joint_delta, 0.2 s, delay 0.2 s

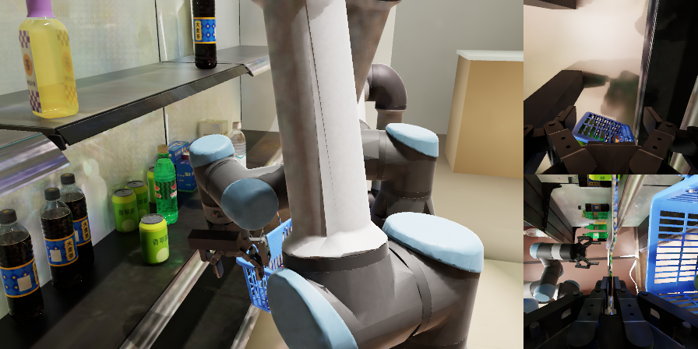R joints -265 -15 108 -279 69 92, 237 -380 73, 28 96 -9, -3 -9 -100, 6. L joints -226 -74 144 -166 -103 -137, 323 33 90, -9 -23 -97, 100 0 -9, 76. Camera 77 765 584, 25 -91 -34, -97 -26 0

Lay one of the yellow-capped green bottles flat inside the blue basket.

R487493499510504494494 L500500500500500500501
